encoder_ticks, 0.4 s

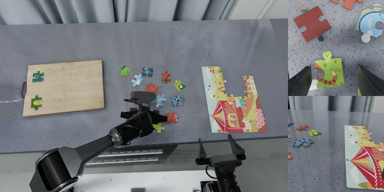R joints 3 0 1 2 11 -3, 171 -285 76, 99 5 -14, 6 -99 8, 104. L joints -58 106 -85 25 57 -65, 292 -33 40, 47 -8 -88, -13 -99 2, 55. Camera -1 4 859, 41 -4 -91, -3 -100 3
2084,2053,2061,2069,2176,2018,104,1387,3252,1082,2335,2691,1307,55

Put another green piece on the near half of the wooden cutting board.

2084,2053,2061,2069,2176,2018,104,1398,3278,1132,2406,2635,1278,55
